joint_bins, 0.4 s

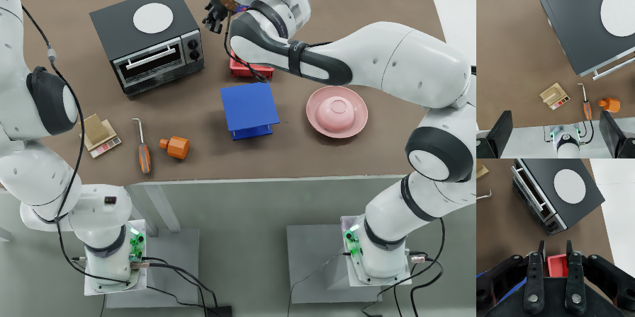R joints 28 -7 18 -110 0 139 -36, 455 83 379, 42 41 -81, 91 -21 36, 31. L joints -4 -2 6 -79 -2 76 10, 511 461 435, -3 -4 -100, -6 -100 4, 87. Camera -317 18 1165, 42 0 -91, -2 -100 -1

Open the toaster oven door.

133 147 136 125 92 161 130 90 128 128 128 128 128 128 128 255
